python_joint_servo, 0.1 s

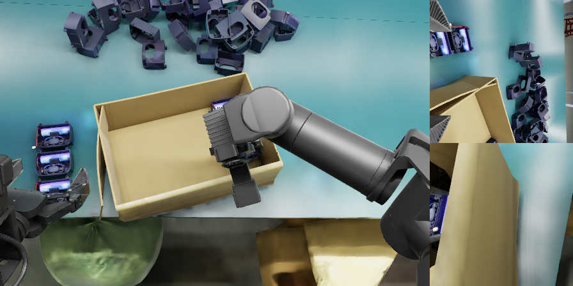R joints -61 -28 78 -83 56 -47 83, 464 -132 44, 28 -27 -92, -20 92 -33, 56. L joints 23 16 17 -160 47 79 20, 369 224 201, 79 -12 -60, -14 -99 2, 108. Camera 144 -7 850, 38 -8 -92, -1 -100 8
right.servo_j([-1.057, -0.495, 1.354, -1.442, 0.986, -0.827, 1.450])
right.gripper.move(0.056)
left.servo_j([0.404, 0.285, 0.298, -2.792, 0.829, 1.373, 0.348])
left.gripper.move(0.108)

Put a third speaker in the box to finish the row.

right.servo_j([-1.055, -0.491, 1.354, -1.444, 0.984, -0.825, 1.451])
